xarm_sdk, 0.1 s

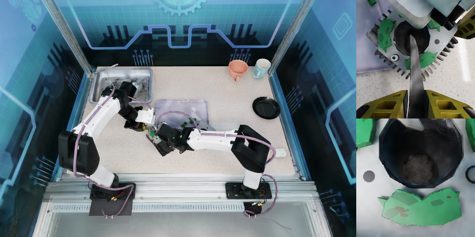R 214 61 66, 36 32 -88, 66 -75 0, 75. L 260 166 150, -5 -40 -92, -98 18 -3, 17. Camera -169 2 960, 50 1 -86, 0 -100 -1
right.set_servo_cartesian([214.0, 61.4, 66.3, -179.9, -28.8, 41.3])
right.set_gripper_position(690)
left.set_servo_cartesian([260.5, 166.0, 149.6, -178.4, -23.4, -100.7])
left.set_gripper_position(158)

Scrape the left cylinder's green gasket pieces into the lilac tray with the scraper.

right.set_gripper_position(421)
left.set_servo_cartesian([260.8, 165.1, 147.1, -178.5, -22.9, -100.6])
left.set_gripper_position(0)
